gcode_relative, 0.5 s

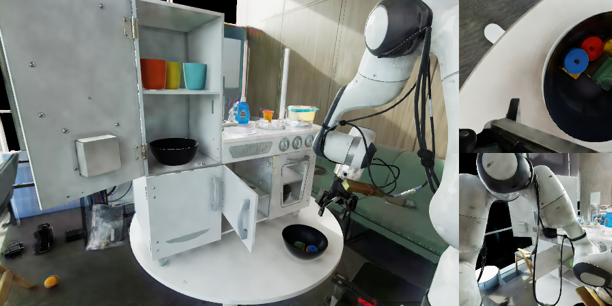R 362 -316 159, 10 18 -98, 57 80 20, 88. Camera 55 485 629, 71 -64 -29, -67 -75 3

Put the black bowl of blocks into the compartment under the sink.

G91 G1 X-0.1 Y-1.0 Z-29.6 A-0.2 B0.0 C-0.6 S87.6
